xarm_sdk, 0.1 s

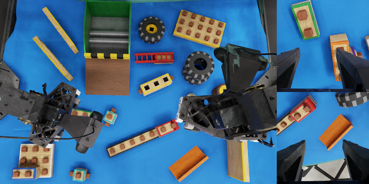R -99 -142 219, -1 0 -100, -23 -97 1, 45. L -79 197 92, 0 2 -100, -91 41 0, 46. Camera -134 11 681, 21 -2 -98, 1 -100 2
right.set_servo_cartesian([-98.6, -142.3, 219.0, 179.6, 0.4, -13.4])
right.set_gripper_position(636)
left.set_servo_cartesian([-79.2, 196.9, 92.4, 179.7, 1.1, -114.1])
left.set_gripper_position(650)

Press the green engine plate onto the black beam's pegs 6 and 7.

right.set_servo_cartesian([-95.6, -143.8, 219.2, 179.6, 0.2, -14.0])
right.set_gripper_position(643)
left.set_servo_cartesian([-65.3, 178.6, 75.5, 179.6, -0.1, -100.5])
left.set_gripper_position(667)
